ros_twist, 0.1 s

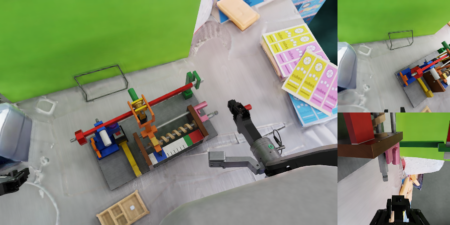R 351 -217 95, 94 2 -35, 35 -3 93, 24. L 319 347 243, 41 -39 -82, -32 -91 27, 23. Camera 117 64 928, 32 -11 -94, -32 -95 0

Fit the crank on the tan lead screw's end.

right_twist: {linear: {x: 0.007, y: 0.019, z: -0.053}, angular: {x: -0.15, y: -0.06, z: 0.06}}
right_gripper: {position: 0.000}
left_twist: {linear: {x: 0.000, y: 0.000, z: 0.000}, angular: {x: 0.00, y: 0.00, z: 0.00}}
left_gripper: {position: 0.023}
